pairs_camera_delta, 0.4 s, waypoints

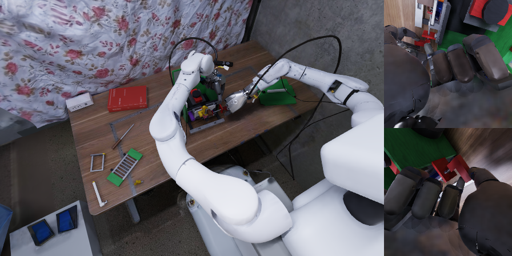R 213 -96 1083, -20 7 98, 93 -31 21, 11, tips -57 -151 228, -59 -172 227, -25 -142 141, -5 -144 132, 11 -151 128. L 138 -146 979, -5 85 53, 13 -52 84, 47, tips -75 136 217, -76 196 221, -35 149 126, -22 154 116, -3 163 109. Camera 963, 0 -51 -86

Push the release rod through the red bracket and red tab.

R: position x=-5 y=+2 z=+0 rotation rx=+0.0 ry=+0.1 rz=-0.1 grip=-11 thumb thumb_x=+0 thumb_y=+0 thumb_z=+0 index index_x=+0 index_y=+0 index_z=+0 little little_x=+0 little_y=+0 little_z=+0 | L: position x=+0 y=+0 z=+0 grip=+3 thumb thumb_x=+0 thumb_y=+0 thumb_z=+0 index index_x=+0 index_y=+0 index_z=+0
